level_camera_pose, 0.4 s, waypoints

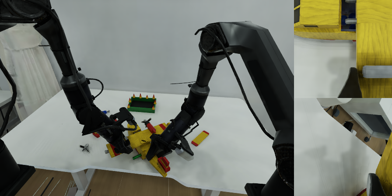R 20 468 355, -62 71 -34, -62 -71 -34, 30. L -78 438 390, 41 88 24, 50 0 -87, 60. Camera 511, 0 52 85, 100 0 0
R505617339438571466438429466030 L481609347541588524550500413060

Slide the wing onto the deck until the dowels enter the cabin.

R505617339438571466439429465000 L481609348542587524549500413019
